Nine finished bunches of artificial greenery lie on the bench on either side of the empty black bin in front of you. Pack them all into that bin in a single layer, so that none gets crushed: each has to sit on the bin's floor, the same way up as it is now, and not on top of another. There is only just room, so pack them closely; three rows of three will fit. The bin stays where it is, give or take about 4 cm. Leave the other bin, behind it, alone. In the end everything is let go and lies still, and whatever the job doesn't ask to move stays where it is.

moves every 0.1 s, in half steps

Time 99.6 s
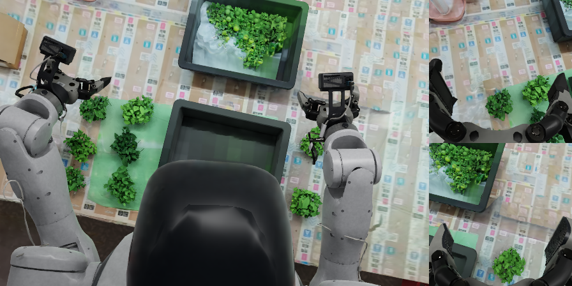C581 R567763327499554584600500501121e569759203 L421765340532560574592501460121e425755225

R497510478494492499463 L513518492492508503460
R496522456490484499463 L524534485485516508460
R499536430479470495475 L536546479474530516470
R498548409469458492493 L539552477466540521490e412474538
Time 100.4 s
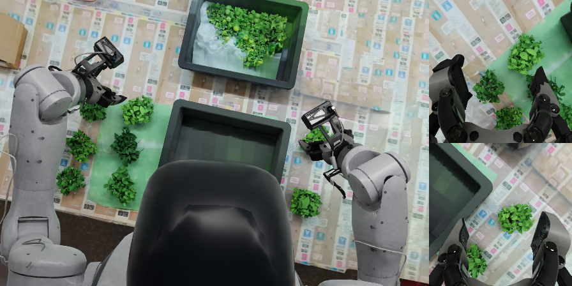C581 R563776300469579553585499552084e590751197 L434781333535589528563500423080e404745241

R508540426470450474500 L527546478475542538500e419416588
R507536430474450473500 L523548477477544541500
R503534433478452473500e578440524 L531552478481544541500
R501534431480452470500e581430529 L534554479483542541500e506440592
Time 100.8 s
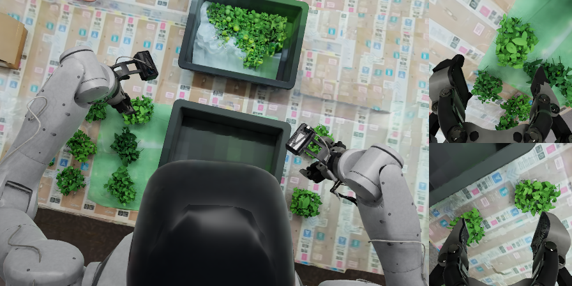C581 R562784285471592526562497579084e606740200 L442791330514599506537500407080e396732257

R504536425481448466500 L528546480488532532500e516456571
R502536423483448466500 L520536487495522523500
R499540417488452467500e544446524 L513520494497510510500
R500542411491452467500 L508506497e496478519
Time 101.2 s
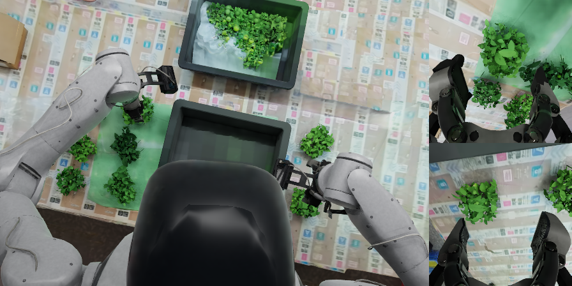C581 R562792269488599509529495595084e616729205 L447797328501600500524500403080e399727266

R496532426495464478500 Le486468518
R494524444496478486500 L492498503
R498514470497490494500e511482507 L496500501
R498504486e511484509
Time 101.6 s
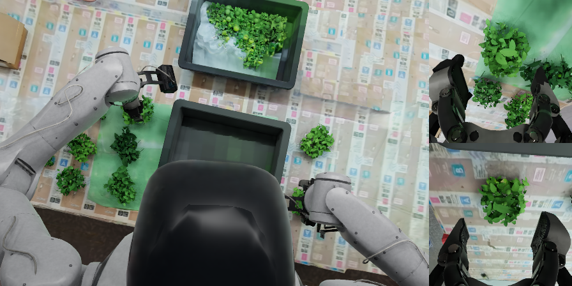C581 R561797259495600505515496599084e619726205 L446796328501600500524500403080e398724268

R504498501
hold
hold
hold
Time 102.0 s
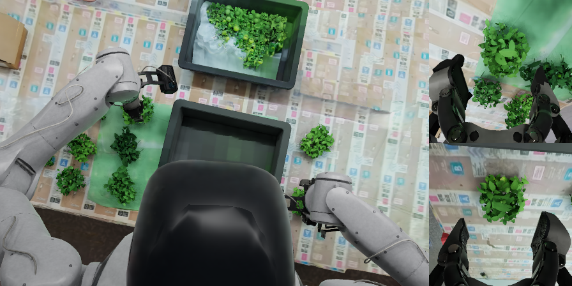C581 R561797259495600505515495599084e619725206 L446796328501600500524500403080e398724268

hold
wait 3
R506518499500502500500 L505518495
R510536499500506500500 L511536488
R509542495 L510542486
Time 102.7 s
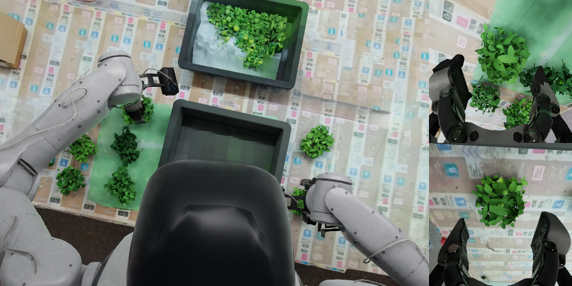C581 R562801260495600506517495598084e619725205 L447800327501600501524500403080e398725268

R503538494e504498512 L505538493e502490512
R499532496e504494516 L502532498e500482516
R508528501 L494524501
R506524501500500498482 L498522500500502502482
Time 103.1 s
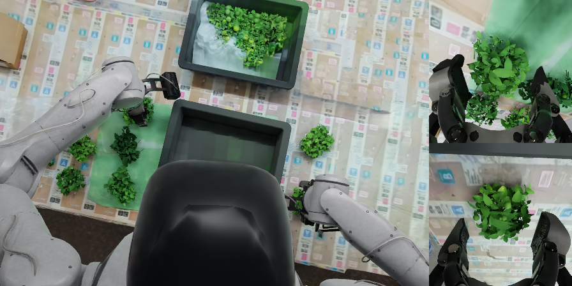C581 R562807259496600506518495598081e619725207 L447807327501600500524500403077e399723270

R500522500500500498482 L502520500500502500482
R498512498500500500460 L504512497500502500460
R498504498498500500460e508490511 L502504498500500500460e497486510
R502502498500500500460e508488511 L504500497500500500460e497484510
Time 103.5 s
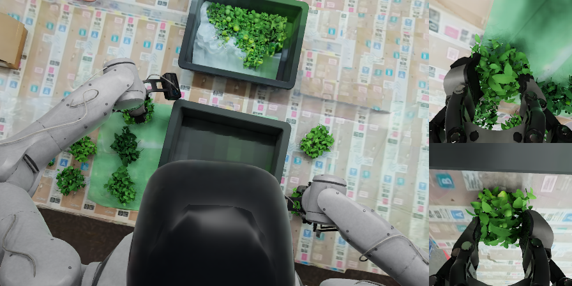C581 R562809259495600505518495598050e619726208 L448808327501600501524500403045e399723270

R506500501500500500460 L500500498500502500460
R506500499500500498460 L500500500500502500460
R504502499500500498460 L500500500500500500460
R500502500500500500460
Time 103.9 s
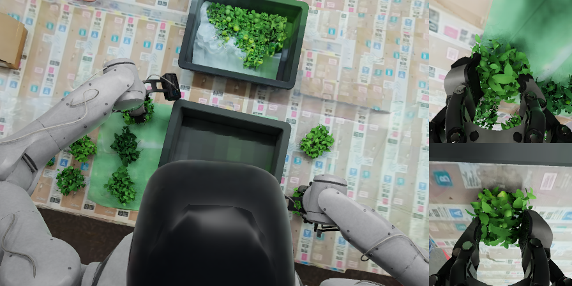C581 R562808259496600506518495598048e619725208 L448808327501600500524500403044e399722271

hold
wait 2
L500472500
L500444500
L508404503502508500490
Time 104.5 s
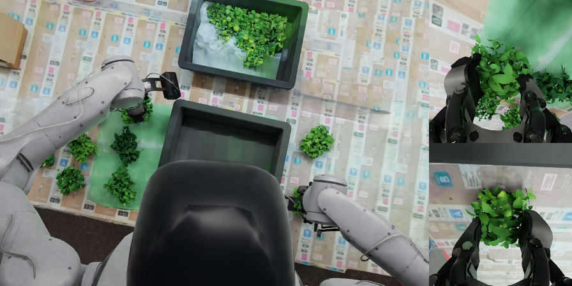C581 R562809259496600506518495598048e619725208 L448801326500600500523499403044e398719272

L518380500502516500490
L555388491502526498490e500448532
L584408481502534498490e522454545
L607444469502540500490
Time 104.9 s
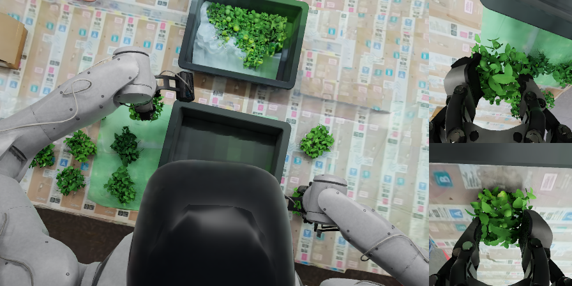C581 R562809259496600506518495598048e619725208 L461781323501600500504500400044e399712277

L622470463502542500490
L621502457500538500490
L612518463500534500490
L575558476500522500490e564504524
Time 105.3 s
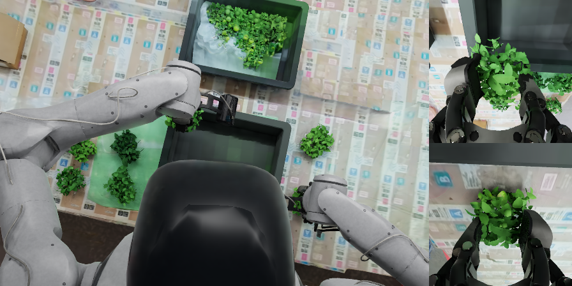C581 R562809259496600506518495598048e619725208 L485783317502600500479500402044e414713284

L546588486500510500490e546508514
L509590495
L501578496
L497558496
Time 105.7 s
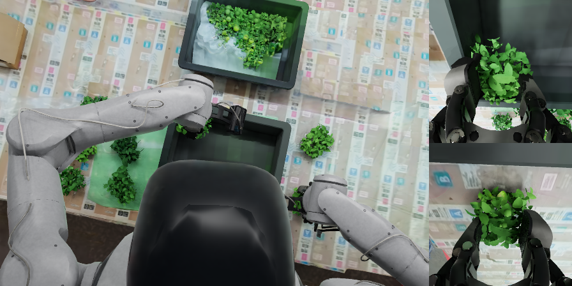C581 R562809259496600506518495598048e619725208 L489799316501600500476501403044e420716285

L499544496e513498504
L502530498e511490509
L498520502
L500514502
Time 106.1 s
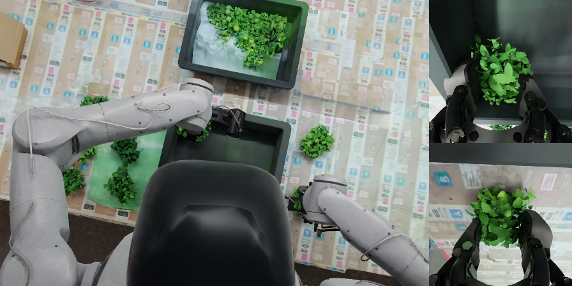C581 R562809259496600506518495598048e619725208 L489805316501600500476500403044e422716286

L500512500
L500508498500500500514
L502504498500502500511
L502502500500502500509e503490506
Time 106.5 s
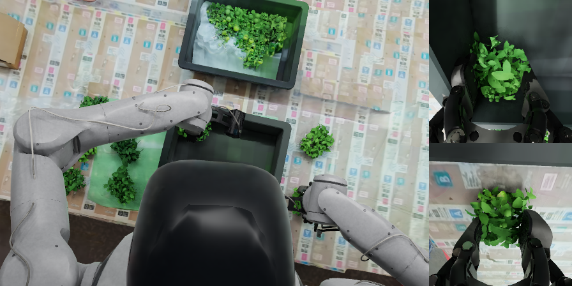C581 R562809259496600506518495598048e619725208 L488806316501600500476500403054e422716286

Le503490506
hold
hold
hold
R500474500 L502474500
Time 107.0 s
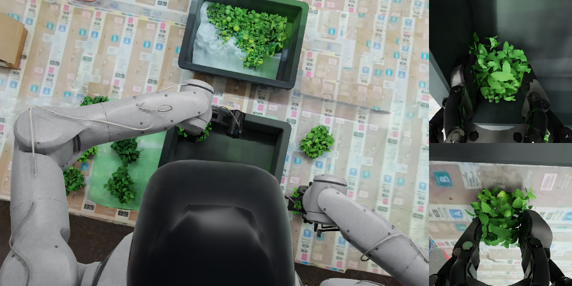C581 R562808259496600505518496598048e620725208 L489805315500600500476500403054e422715286

R500446500 L502450500
R492406513 L499414504
R489382520 L494390503500504498500
R467390551506500501490e515456583 L467408498502514498516
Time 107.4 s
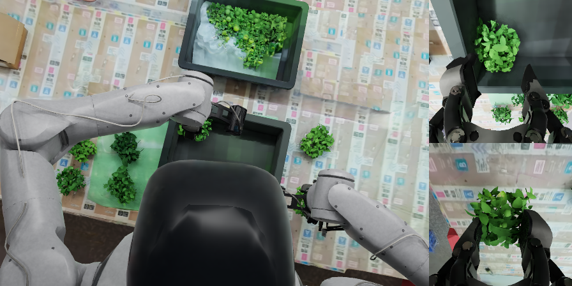C581 R560791259496600503519498598048e622720213 L488788315501600499473500404057e416707288

R450408575506502501490e510436636 L438438492502522500516e433432499
R435428604506502499490e487428675 L398476479500532502516e410440480
R422440628506504497490e461440687 L376494476502542502508
R410456643505504495490e435454688 L365510470500546502500
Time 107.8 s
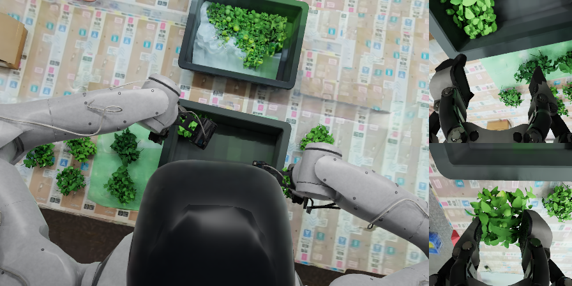C581 R549782274495600502523499597047e619713236 L469783312501600501447501415075e400698282

R407468650507502495490e416468669 L368510467498546500500
R416498622508498497490 L379536468498540500500
R424526591 L391560470498534500500
R447562554 L420560475496524503500
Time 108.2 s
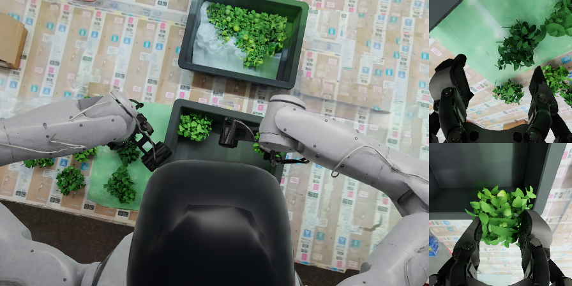C581 R535784297497600506524495597047e604712259 L449791307502600500425502434076e385693272

R468588529e460512532 L446548485499512504500
R486590502e474504520 L477526491e503482508
R496570501 L489510491e510472515
R496548501 L496498501
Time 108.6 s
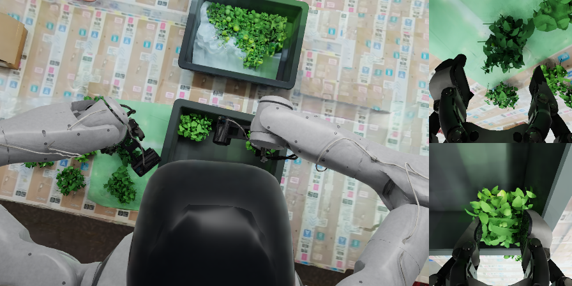C581 R532799299497600506524495597047e599714263 L445796306500600500423500436076e384690272

R495538495
R493526495
R493520495e493492509 Le514472516
R494514497e493486511 Le517466520
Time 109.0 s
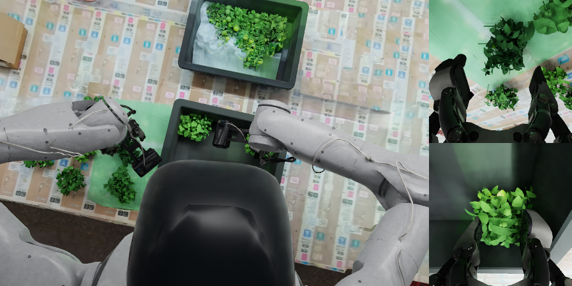C581 R532805298497600505524495597047e598715263 L445796305501600500423501436076e386688273

R496506503 L494498501
R494502503500500502514
R494502501500500502512 Le516472516
R494500499500500502509 Le516472516
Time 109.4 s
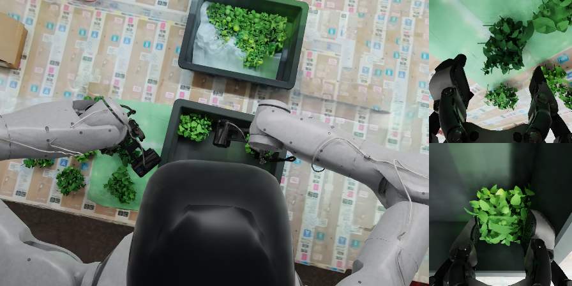C581 R532806299497600506524495597057e597714264 L445796305501600500423500436076e387685275

R494500497e497492506 L496498503
R495500497e497492506
R496496501
R494498499
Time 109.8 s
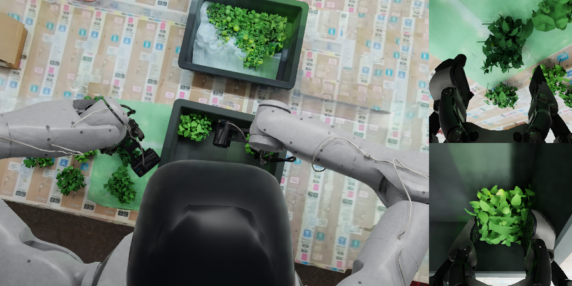C581 R532806299496600506524495597057e597713264 L445796305500600500423500437076e388684275

R496500499
hold
hold
hold
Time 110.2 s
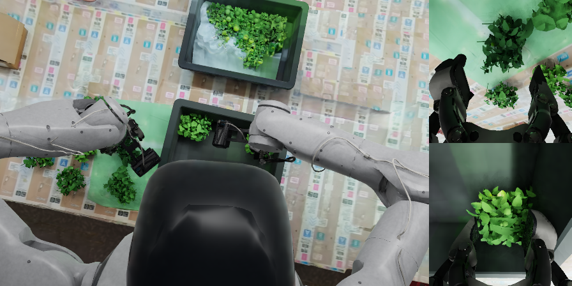C581 R532806299496600506524495597057e597713264 L445796305500600500423500436076e388683276

hold
R500474500 L501518490
R500450500 L499536480
R503414506502496500500 L496542482
R507390507502492500500 L495538491e521506519
